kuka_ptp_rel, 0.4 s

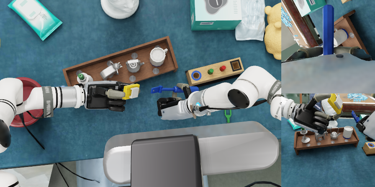R joints 63 -47 36 -104 137 45 37, 352 -141 213, 82 -8 -57, -49 43 -76, 16, tips -6 78 129, -6 121 135, -14 89 82, -31 89 77, -50 95 73. L joints -85 -78 29 -68 114 74 -180, 342 -3 293, -23 -78 58, 20 -62 -76, 55, tips -6 57 131, -5 132 139, 6 83 82, 24 84 76, 43 90 74. Camera 210 -16 1111, 15 -2 -99, -12 -99 0

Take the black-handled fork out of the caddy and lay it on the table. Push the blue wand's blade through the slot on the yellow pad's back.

R: GRIP(0.0)
L: PTP_REL {A1 -0.71, A2 -0.28, A3 -0.48, A4 -0.74, A5 -1.17, A6 0.06, A7 -3.24}
L: GRIP(7.4)
